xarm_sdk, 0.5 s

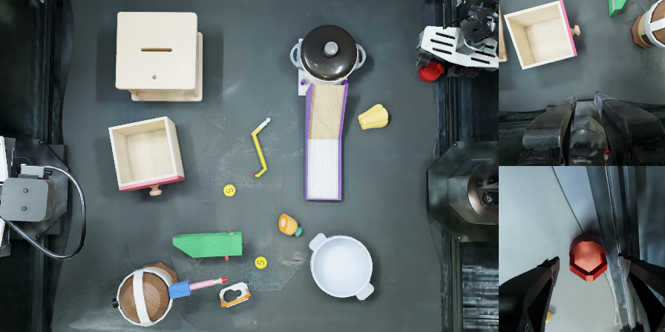R 257 -389 34, -1 0 -100, -26 -97 0, 59. L -9 296 251, 0 -34 -94, -100 1 0, 19. Camera -3 1 854, 6 -1 -100, 0 -100 1
right.set_servo_cartesian([256.7, -389.3, 34.3, -180.0, 0.4, -14.8])
right.set_gripper_position(830)
left.set_servo_cartesian([-9.1, 296.0, 250.7, 179.9, -19.8, -90.5])
left.set_gripper_position(262)

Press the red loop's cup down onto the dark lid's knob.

right.set_servo_cartesian([257.2, -388.4, 34.4, -179.8, 0.0, -14.8])
right.set_gripper_position(245)
left.set_servo_cartesian([-9.1, 295.9, 250.8, 179.9, -19.7, -90.6])
left.set_gripper_position(261)
